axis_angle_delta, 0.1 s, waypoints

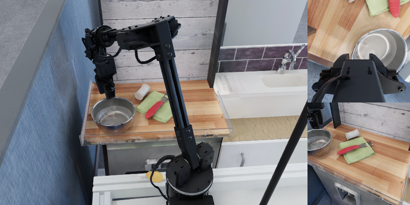R 296 191 78, -13 -10 -99, -83 -53 16, 35. Camera -341 90 586, 75 -4 -66, -5 -100 0

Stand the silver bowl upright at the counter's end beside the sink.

position: -0.2 0.9 -0.1; rotation: 0.11 0.52 -0.85 1.7; gripper: 3.5
